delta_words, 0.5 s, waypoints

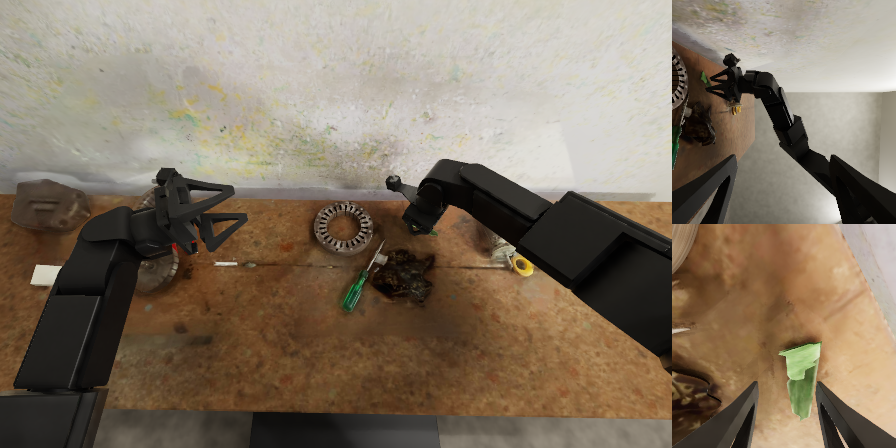R 196 617 351, -1 100 0, 62 0 79, 45. L -158 384 251, 94 0 34, 0 -100 0, 73. Base. Camera 639, 0 87 50, 100 0 0

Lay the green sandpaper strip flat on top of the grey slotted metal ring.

R right 11 down 3 tipnear 1 ccw 3 tipright 1 open 1 L right 0 tipaway 0 close 1 B500500500
